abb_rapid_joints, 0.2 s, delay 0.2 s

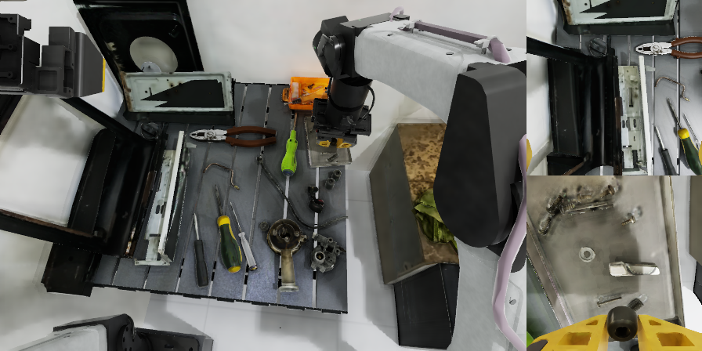R joints 21 128 101 -61 1 25, 408 -72 42, 4 2 -100, -6 -100 -2, 15. L joints 14 78 99 -83 6 11, 281 281 322, 48 2 -88, 2 -100 -1, 94. Camera 55 2 558, 46 10 -88, 11 -99 -6
T_ROB_R: MoveAbsJ [21.1,127.9,101.4,-61.3,0.5,24.5], vmax, fine, tool0;
T_ROB_R: g_MoveTo 14.7;
T_ROB_L: MoveAbsJ [13.7,77.9,98.7,-83.0,6.2,11.2], vmax, fine, tool0;
T_ROB_L: g_MoveTo 94.0;

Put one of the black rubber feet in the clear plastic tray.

T_ROB_R: MoveAbsJ [19.9,127.7,101.6,-60.7,0.3,24.8], vmax, fine, tool0;
T_ROB_R: g_MoveTo 9.7;
